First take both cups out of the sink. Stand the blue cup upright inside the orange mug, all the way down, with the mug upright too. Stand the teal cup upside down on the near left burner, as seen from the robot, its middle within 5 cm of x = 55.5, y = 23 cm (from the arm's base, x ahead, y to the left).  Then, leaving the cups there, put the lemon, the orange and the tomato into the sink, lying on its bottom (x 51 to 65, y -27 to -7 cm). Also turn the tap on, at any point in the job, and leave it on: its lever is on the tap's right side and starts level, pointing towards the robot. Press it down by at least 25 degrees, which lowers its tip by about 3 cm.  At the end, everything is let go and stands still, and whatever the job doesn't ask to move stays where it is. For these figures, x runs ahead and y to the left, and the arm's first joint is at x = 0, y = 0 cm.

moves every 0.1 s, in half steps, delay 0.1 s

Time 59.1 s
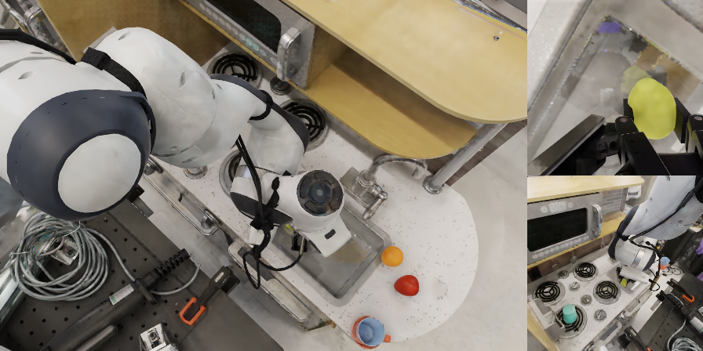C568 R518737317498599515512486598036e449583297

R496502498
R496502498
R496502498
R496502498
R496502498
R496502498
R496502498
R496502498498498500535
R496502498498498500535
R496502498498498500535
R498498500500498500527
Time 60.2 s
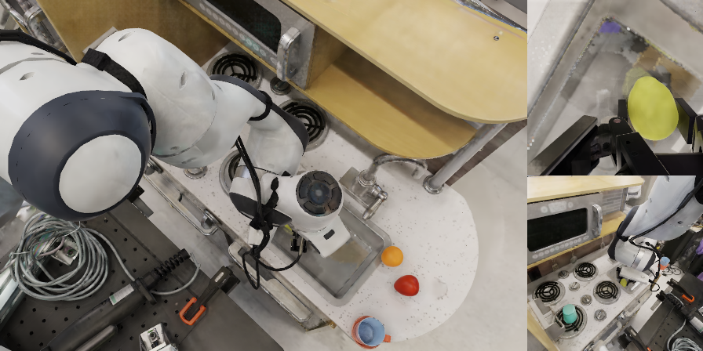C568 R517737317498599514512486598048e449583297

R502494500500498500518
R506492500500500500508
R506490500
R506490500
R506490502
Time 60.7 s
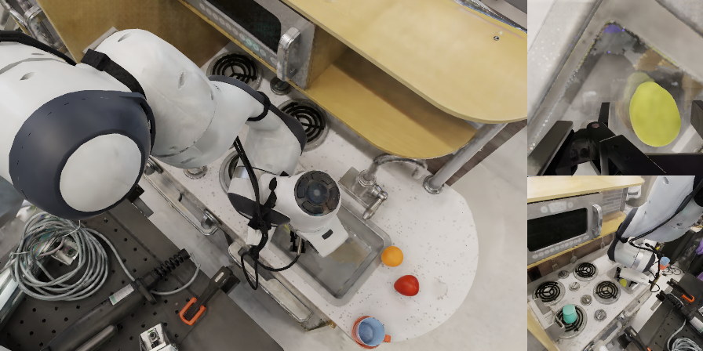C568 R516738316498599514511486598070e448584298

R504492502
R502492502
R498494502
R496496502
R498452500
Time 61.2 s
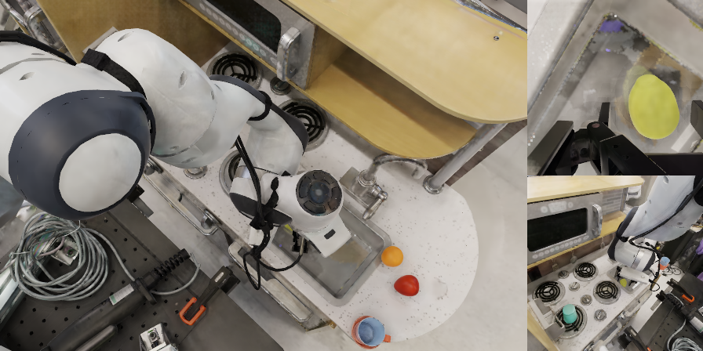C568 R518737317498599514511486598070e448582298

R498408498
R507376489498502498500
R511360481496506498500
R522370468492512497500
R533386458490516495500
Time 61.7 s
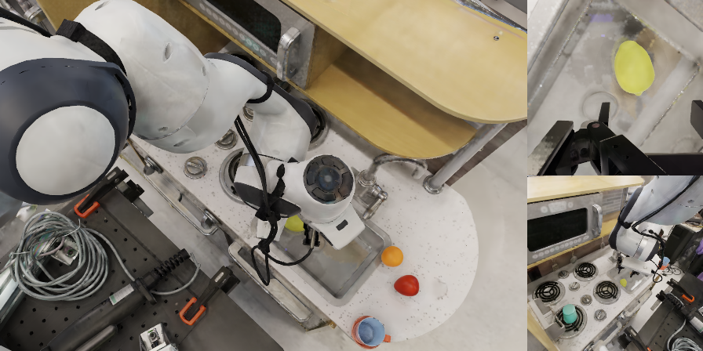C568 R525720316504599513511486598070e446573298

R543418449487518493500
R550444446487518491500
R551462448485518491500
R557474450485520491500
R565480453485520489500
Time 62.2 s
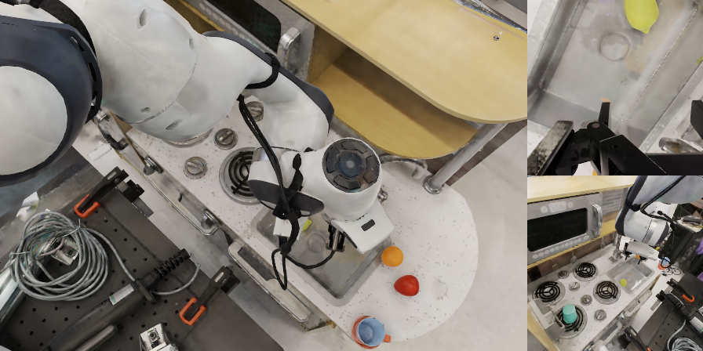C568 R537706308512599506520491598070e444566297

R573484455485520487500
R558496468487514489500
R564500472487514487500
R566502473487514487500
R570500473487514487500
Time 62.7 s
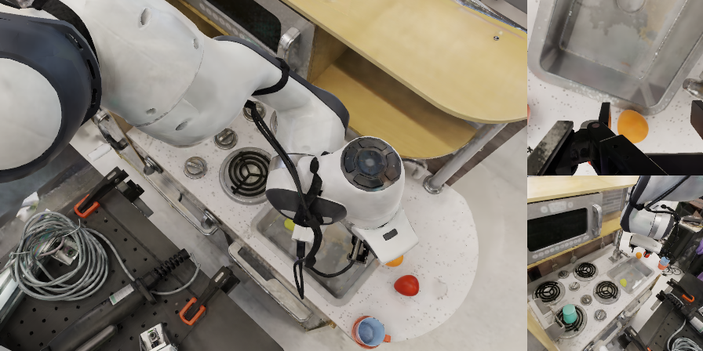C568 R548702300519598498529496596070e444568298

R569500477487512487500
R551506486491510491500
R541516491491508493500
R534524496494506494500
R532526496494506494500
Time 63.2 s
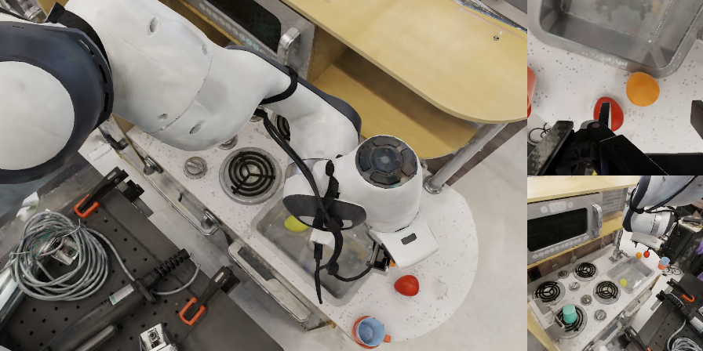C568 R556700296525597493534498594070e445573298

R530528496494506494500
R528526496494504494500
R528524496496504494500
R528524496496504494500
R530522496496504494500
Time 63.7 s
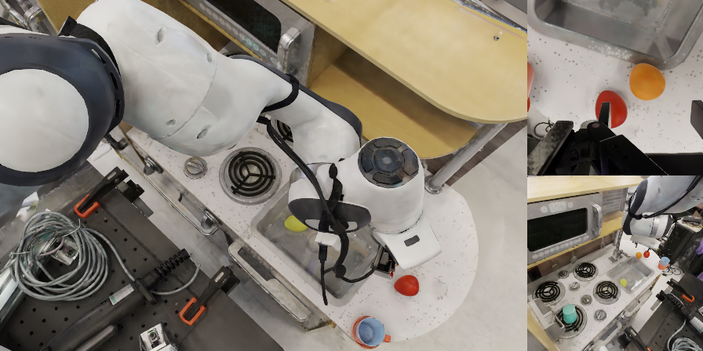C568 R559703294527596490536500593070e446577299

R526520498496504496500
R522518500
R516516503
R512514505
R510514505
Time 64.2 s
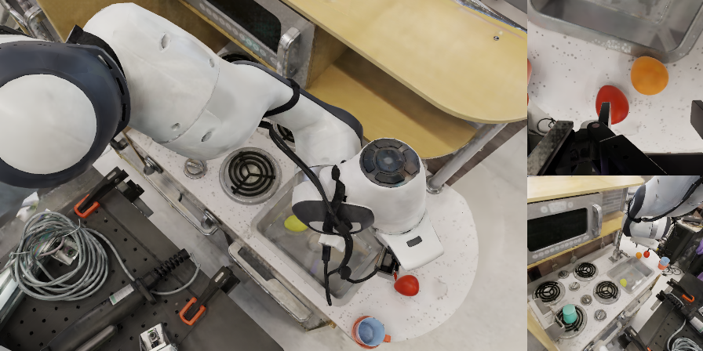C568 R561704293528595488537500593070e446579299

R510512503
R508512503
R506510502
R504506502
R500502502
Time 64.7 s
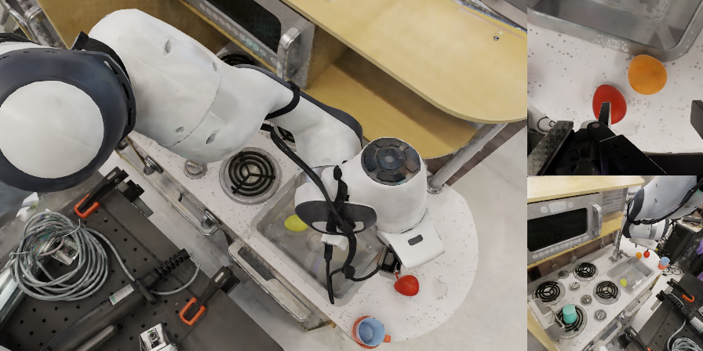C568 R563705294529595488538501593070e447581299

hold
hold
R496498500
R496498500
R498498498
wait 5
R500518504
R504538506
R506538506
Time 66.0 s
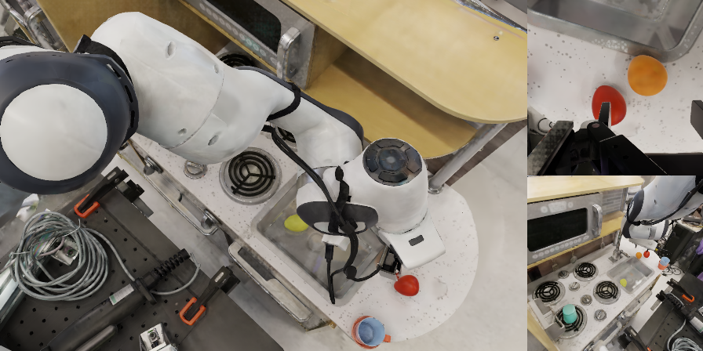C568 R562706294528595488538501593070e447583298

R510550505
R512554505
R511548507
R511546507
R509542507
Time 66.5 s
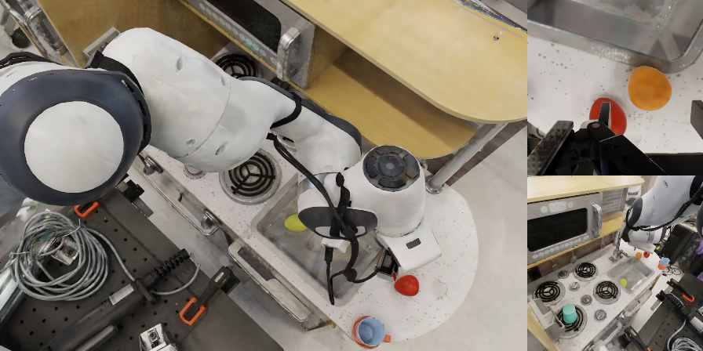C568 R563712294527595487538501592070e449587297

R509538507
R506536506
R504534504
R504532504
R502530502
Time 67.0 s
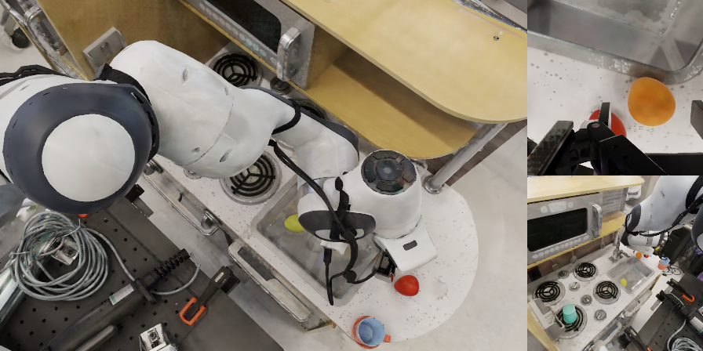C568 R562716294526596487538502592070e450590296

R502528502e511514489
R504524502e511512489
R506518504502500494500
R508512503504500494500
R508508505502500494500
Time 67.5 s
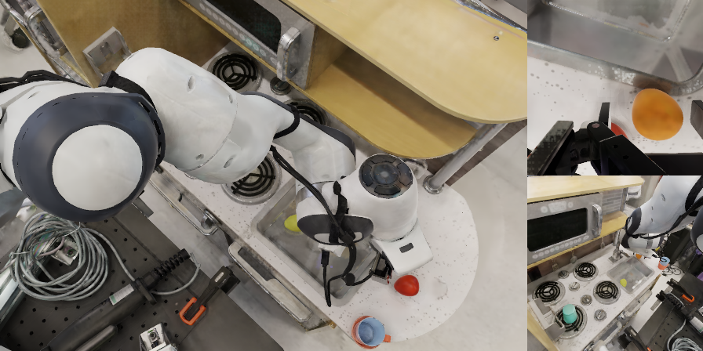C568 R562719294526596487538502592070e451591296

R508508505502500494500
R506508506502498494500
R504508504
R504508502
R502504498
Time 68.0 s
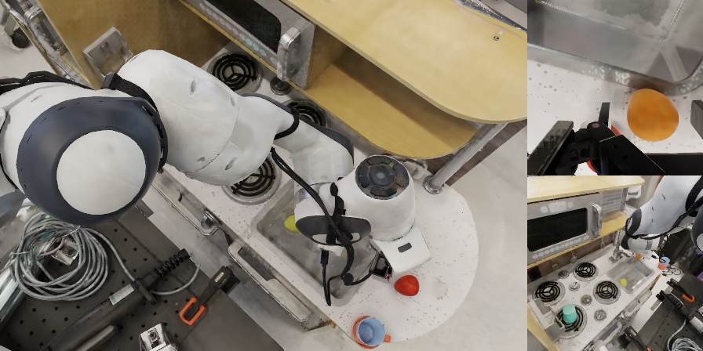C568 R562720295528595488538500592070e451592295

R502502498
hold
hold
hold
R502500500500500500460
R502500500500500500460
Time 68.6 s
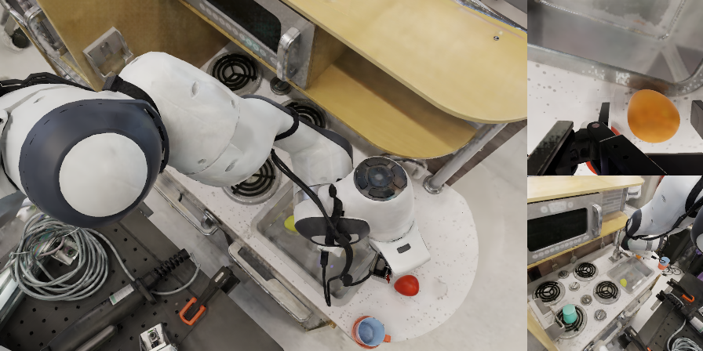C568 R563720294528595488538500593067e451592295

R502500500500500500460
R500500498500500500460
R500500498500500500460
R500500498500500500462
R498500498500500500464
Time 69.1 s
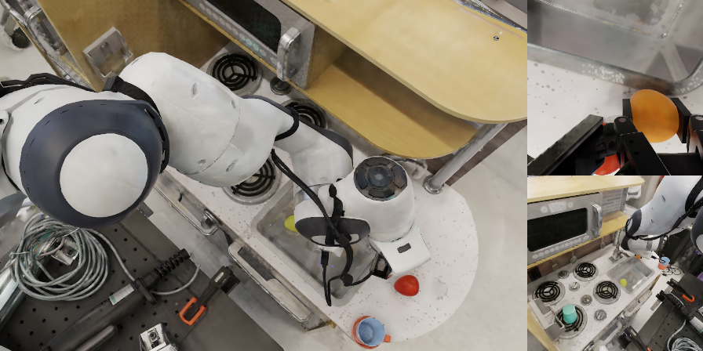C568 R563720294529595488538500593037e451592295

R498500498500500500464
R498500498500500500464
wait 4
R487464491
R475428484500502500490
R445424492500508502490
R416426510500512504490
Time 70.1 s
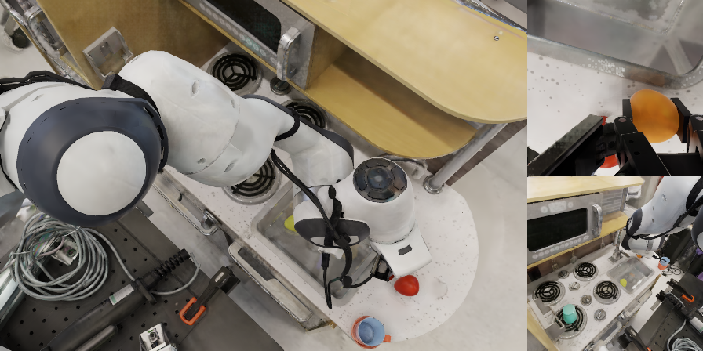C568 R563717292530595488539500592037e450589296

R413444518500510504490
R402470527500514504490
R398488527500518502490
R396500527500520500490
R417498520500518500490
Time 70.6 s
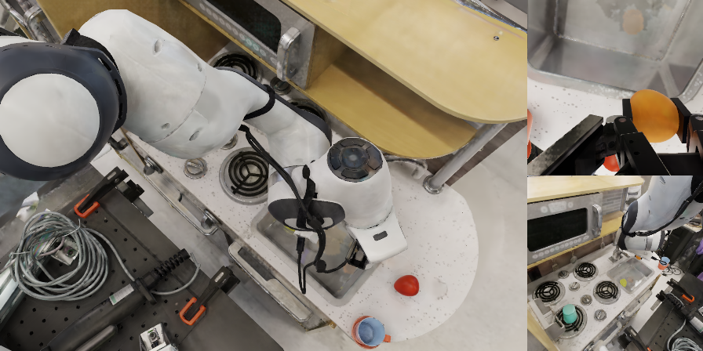C568 R549714298527595486543500590037e442582302

R419504524500518500490
R422510525502520500490
R422514527502520500490
R426534527502518498490
R435548522500516498490
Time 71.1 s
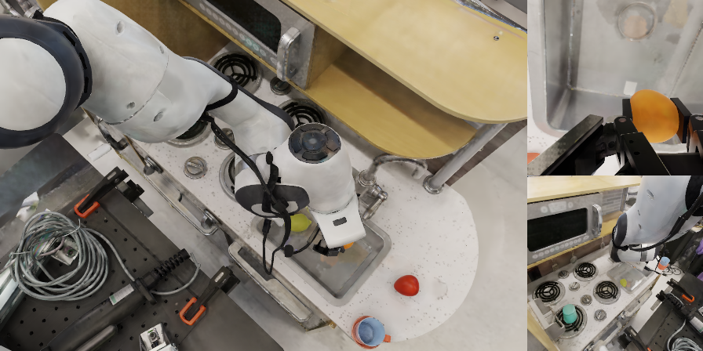C568 R537718303526595484550501587037e434583307

R449554516500514496490
R468556506500512496490
R486550503500510496490
R498544506502508496490
R507536510502506496490
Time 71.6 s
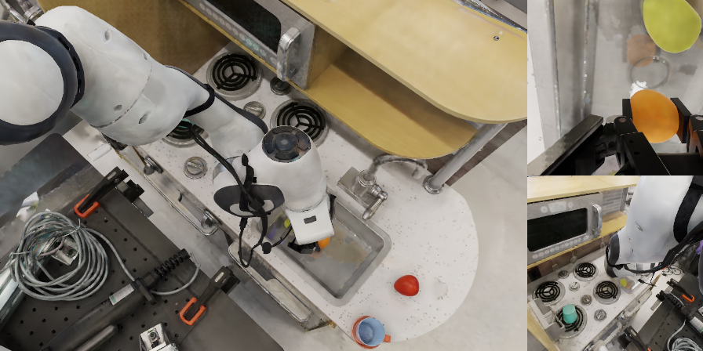C568 R527728304524595482554502584037e429589309

R507530514504506496490
R507526514504506498490
R507524514504506498490
R507522514504506498490
R507522512504506498490e517512491
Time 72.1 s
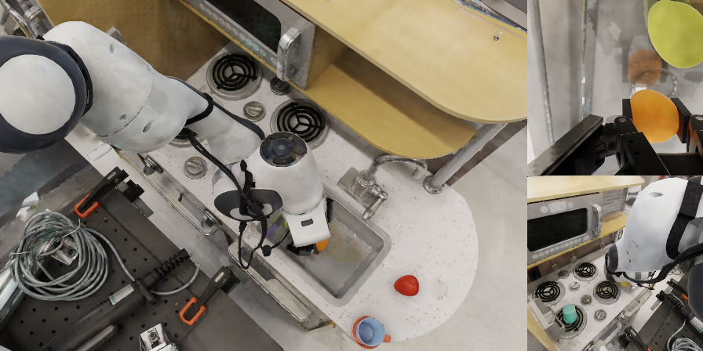C568 R527733305525595481554503584037e430594309

R505520512504506498490e519510491
R507514510504506498490
R507508510504506498490
R507502510
R507500510
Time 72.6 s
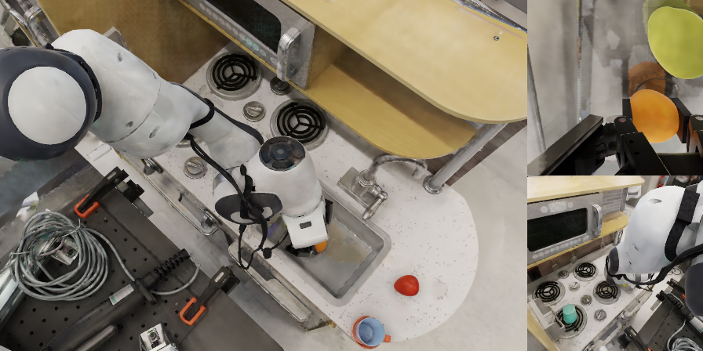C568 R527736305525595482555501584037e431595308

R505500510
R505500510
R505500508
R502500504
hold
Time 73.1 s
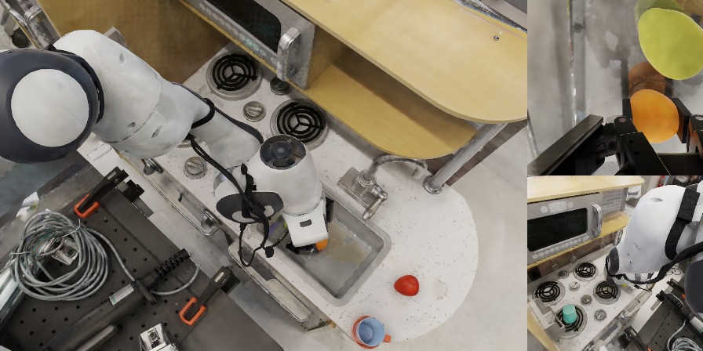C568 R528736306526595482556500583037e432595308

hold
hold
hold
hold
R498498502500498500534
R498498500500498500534
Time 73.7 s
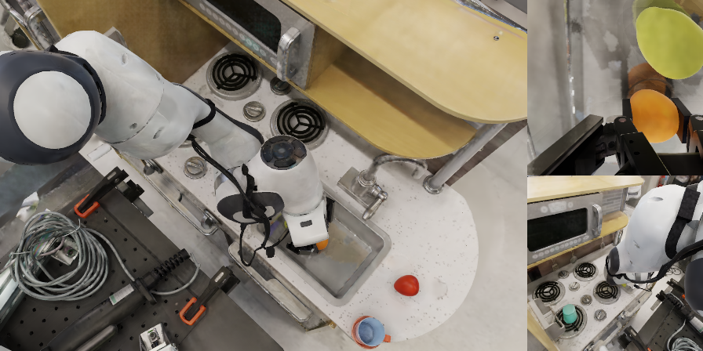C568 R528736306526595482557500582037e432595307

R498498500500500502534
R498498500500500502525
R498496500500500502516
R498496500500500502507
R498496500
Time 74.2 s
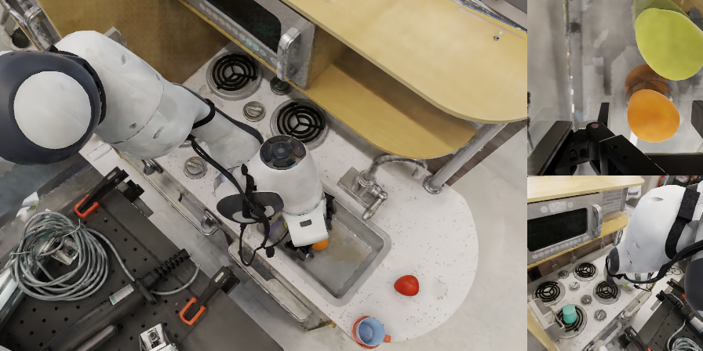C568 R528736306526595482556500583071e432595307

R498496500
R498496500
R498498498
hold
R498500496
R496500498
R496452498496486506500
R498404498495472510500
R504370494495460514500
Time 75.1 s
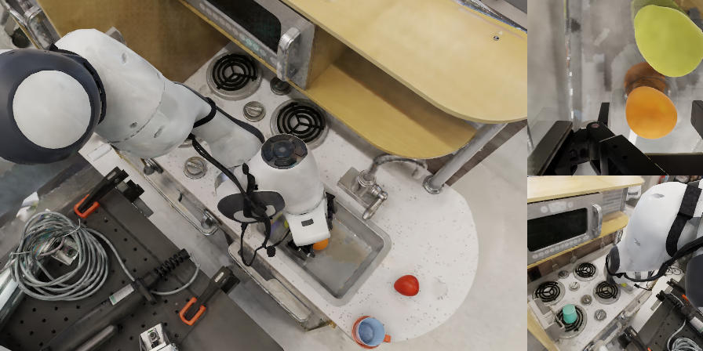C568 R529733306526595483552501585071e433591307

R507352487495456516500
R512364477495454520500
R518380467495454520500
R529408456493452521500
R541430451493450519500
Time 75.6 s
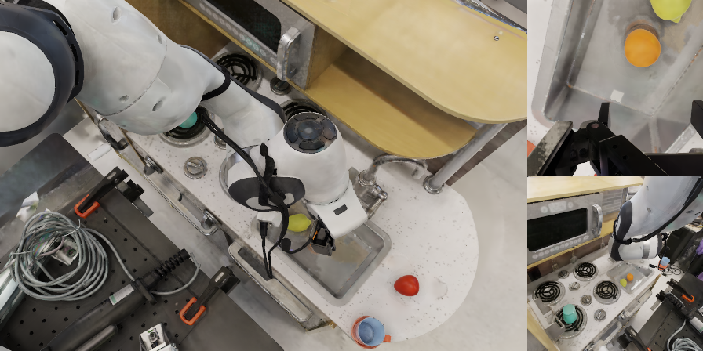C568 R535710304521597487524508597071e437573303

R554456446493450517500
R564476445493452517500
R554492462495462512500
R562502470497464512500
R568508473497462512500
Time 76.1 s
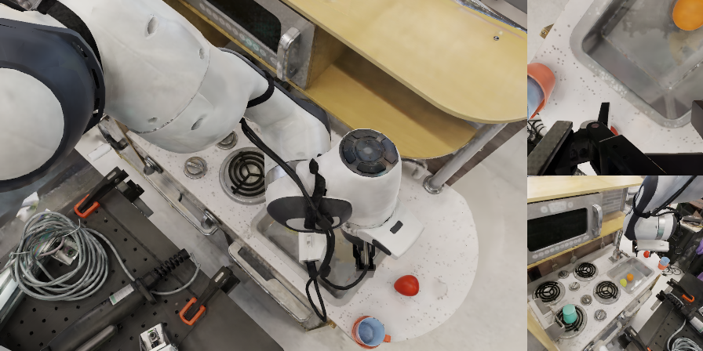C568 R545703293514598487496513599071e447565295

R563512482499464510500
R572514475497464510500
R574520473497464510500
R572524475495466508500
R555528486496474506500
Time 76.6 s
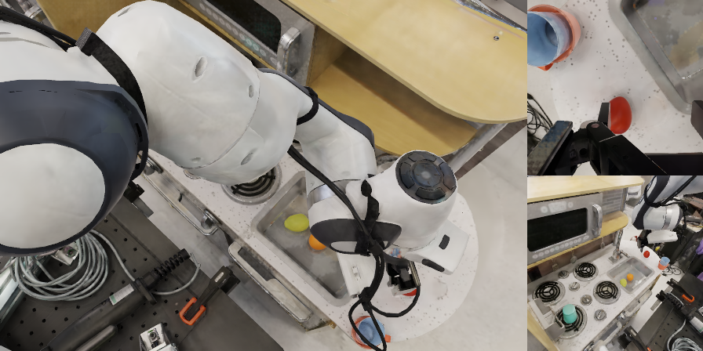C568 R556701286509599489474513596071e456567287

R547532491496478504500
R540532495496480504500
R538532497496480504500
R536530498496482502500
R532530498496486502500
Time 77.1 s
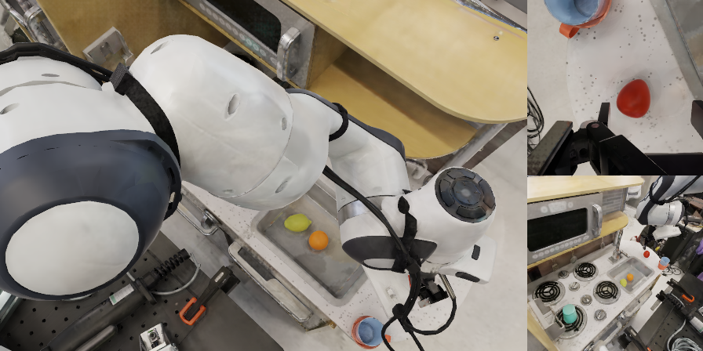C568 R563701282507599489462513592071e461570282

R528530500496488502500
R524530502496488502500
R524528502496488502500
R522528502496488502500
R516528505498492502500
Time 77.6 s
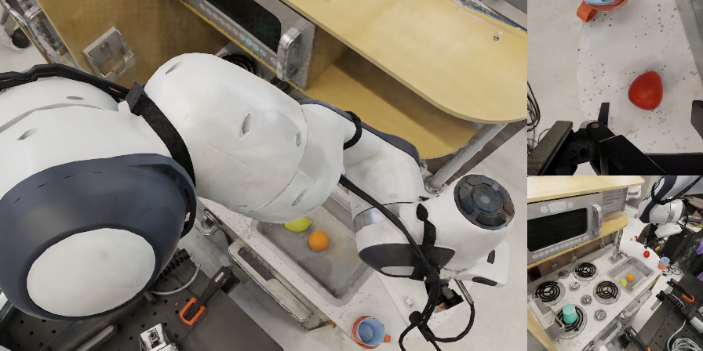C568 R566701280506599488457513589071e463572280

R513530507498494500500
R507530510
R505530512
R503528514
R505528512
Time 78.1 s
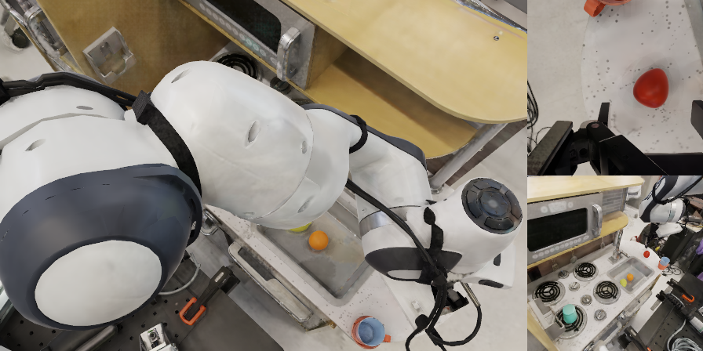C568 R568702279506599488455513588071e464574279

R505526510
R504518506
R502510504
hold
R502494500
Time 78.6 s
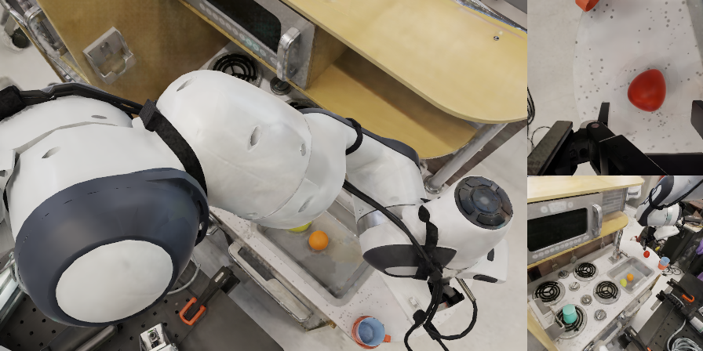C568 R568706281506599487453514587071e464577280

R502492498
R500492496
R498494496
R496496498
R494498500
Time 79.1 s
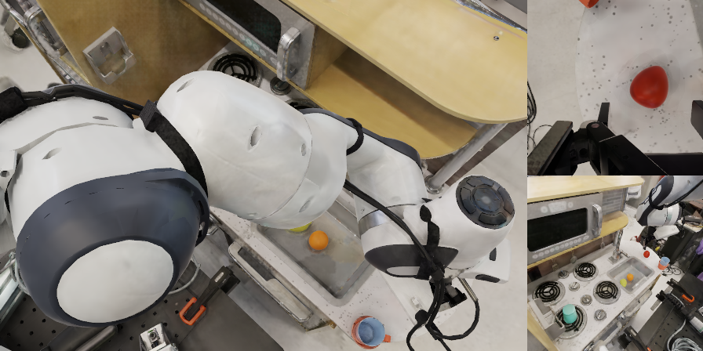C568 R569705280507599487453515587071e464578280

R494498502
R494498502
R494498500
R498518502
R500538502
R502538500
R506550502
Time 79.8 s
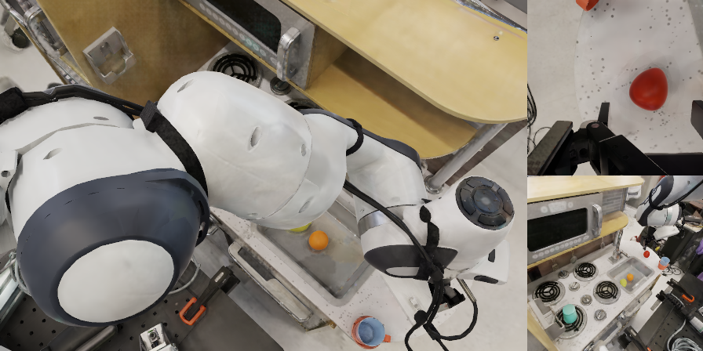C568 R568707280506599487454514588071e464579280

R512554505
R517546507
R517544507
R518542505
R518538505
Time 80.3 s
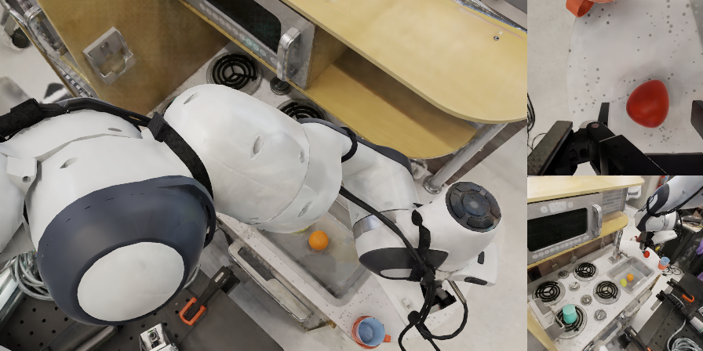C568 R567713280505599486454515588071e465583280

R516536503
R514536503
R514532505
R512530505
R512530505
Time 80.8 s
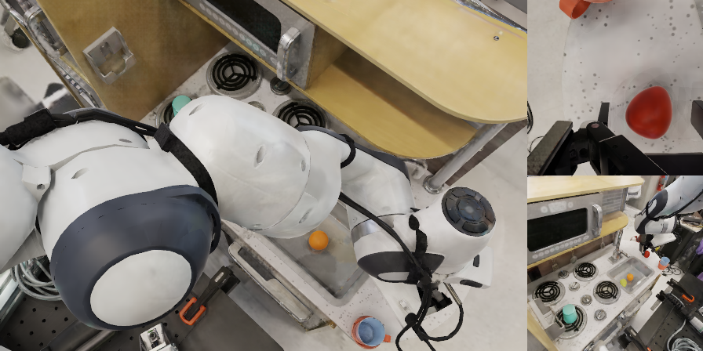C568 R567717280505599486454515588071e465586279

R512524505
R514522505
R516518505504498496500
R518516505504498496500
R518516505504498496500
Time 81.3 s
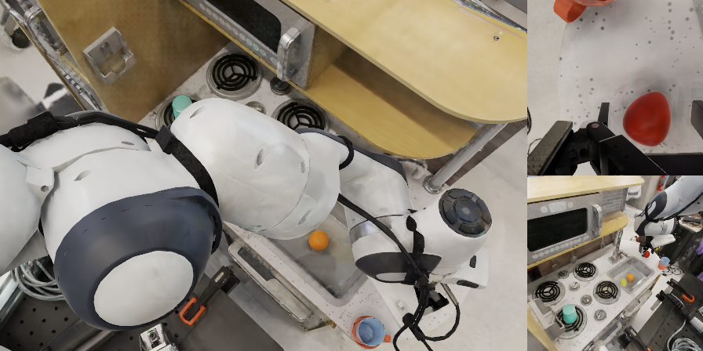C568 R566718280504599486454515588071e466587279

R516516505504500496500
R516514503
R512512501
R508506499
R504502502
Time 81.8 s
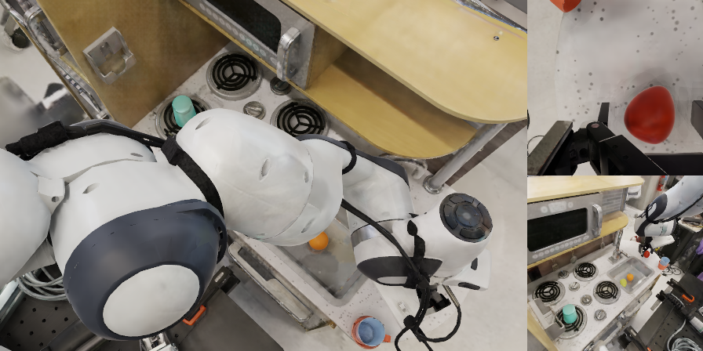C568 R568720280506599488454514588071e466589277

hold
R498496502
R498496500
R496496498
R496498496
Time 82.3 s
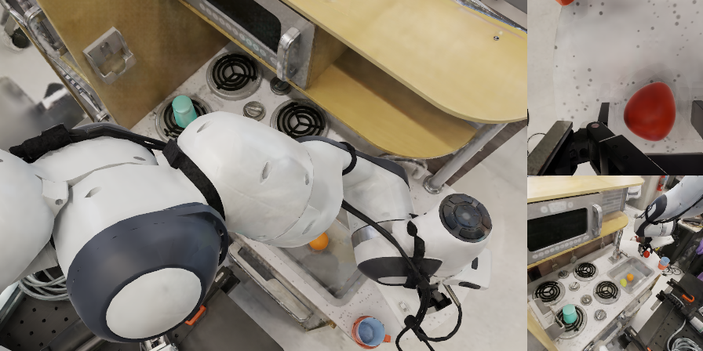C568 R569720281506599488454514588071e467590277

R496498496
R496498496
R496498496
R496498496
R496498496500500500460
R496498496500500500460
R496498496500500500460
R496496498500500500460
R496496500500498500460
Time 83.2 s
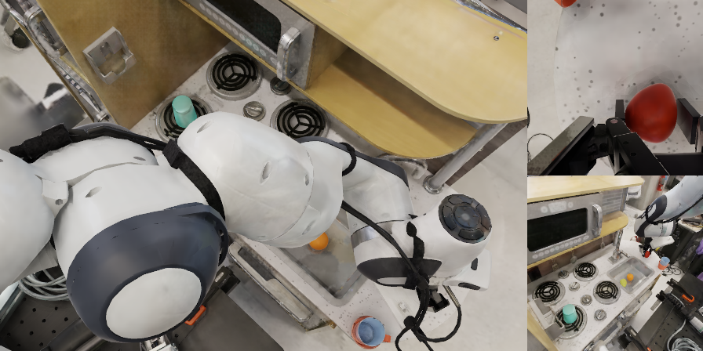C568 R569720280506599488454514588039e467590277

R496496500500498500461
R496496502500498500464
R496496502500498502464
R498496502500498502464
R498496502
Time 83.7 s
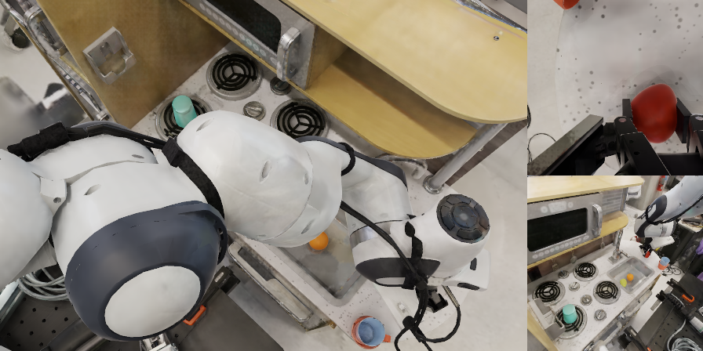C568 R569720280507599487454514588037e466590277

hold
hold
hold
R492468503500504502490
R484436505500506502490
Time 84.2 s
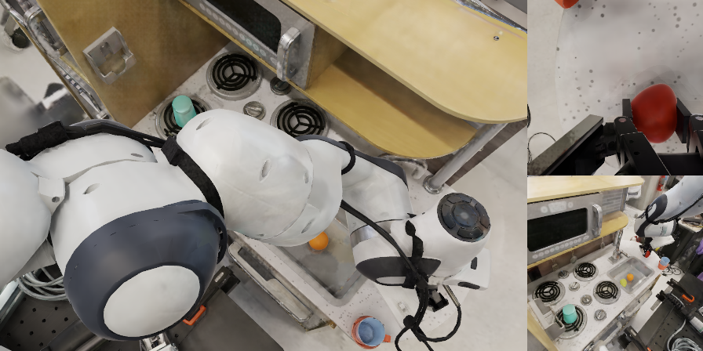C568 R568719280507599487454514588037e466588278

R459436517500520502490
R434448527500532502490
R410476532498544502490
R398498533498552502490
R421506521498544500490
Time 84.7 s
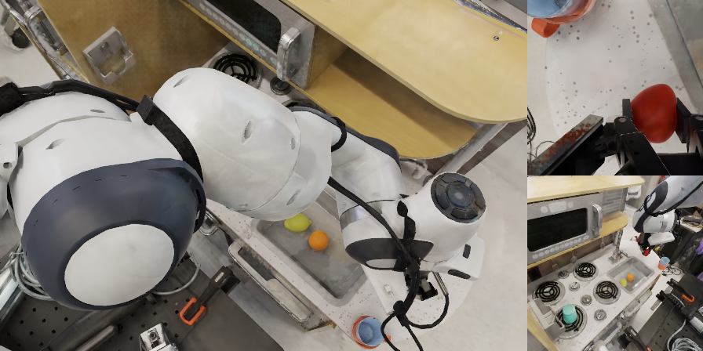C568 R558712286503599488468513594037e461579284

R427508517498544498490
R435506516498546496490
R453500511500540494490
R453510515499540492490
R451520519499542492490
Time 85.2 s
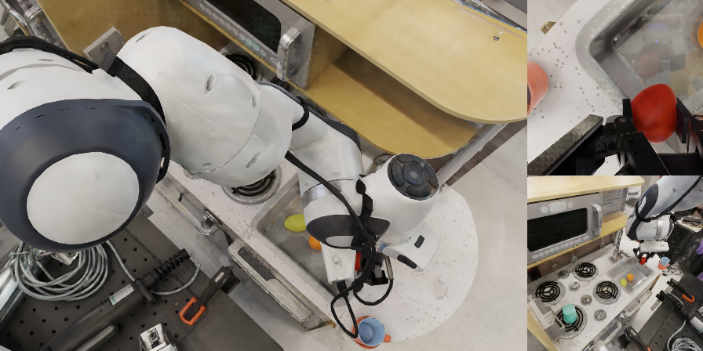C568 R543716291498599486489514598037e455576291

R459544517499540492490
R469558516499534492490
R489558511499526492490
R506562504499520492490
R520560499499514492490
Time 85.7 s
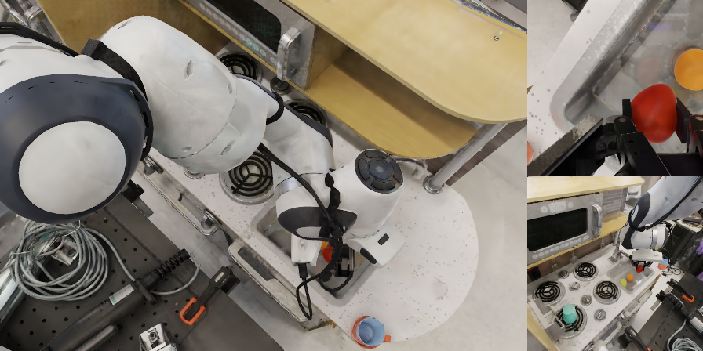C568 R533722294495599486504514599037e451577295

R528556502499512490490
R533552508501510490490
R535550510501508492490
R535546510503508492490
R537542510503508492490
